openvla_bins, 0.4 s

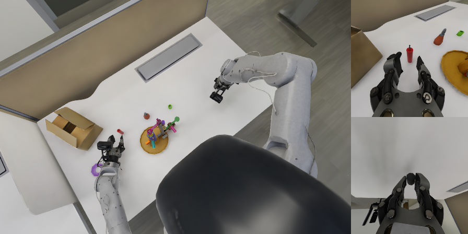R 272 -184 1053, -1 17 99, -83 -55 9, 22. L -322 114 945, 1 -84 54, 100 1 0, 36. Camera 1007, 0 -30 -95

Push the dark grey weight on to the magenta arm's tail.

100 148 114 108 114 143 9 128 128 128 128 128 128 76
